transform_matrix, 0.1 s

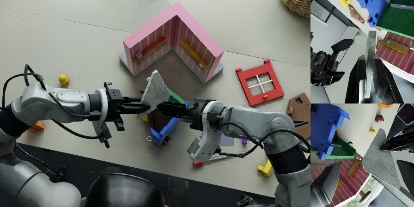R 250 -41 246, 14 73 -67, -17 69 71, 82. L 249 27 230, 30 -82 -49, 69 54 -49, 8. Camera 77 -32 936, 25 5 -97, 20 -98 0
right matrix: -0.975 -0.174 0.140 0.250 -0.018 0.687 0.726 -0.041 -0.223 0.705 -0.673 0.246; gripper: 0.082
left matrix: -0.663 0.687 0.299 0.249 0.192 0.541 -0.819 0.027 -0.724 -0.485 -0.491 0.230; gripper: 0.008

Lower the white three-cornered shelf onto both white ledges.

right matrix: -0.981 -0.126 0.145 0.245 0.045 0.581 0.812 -0.051 -0.186 0.804 -0.565 0.214; gripper: 0.083
left matrix: -0.753 0.600 0.271 0.253 0.076 0.487 -0.870 0.019 -0.654 -0.634 -0.412 0.223; gripper: 0.000
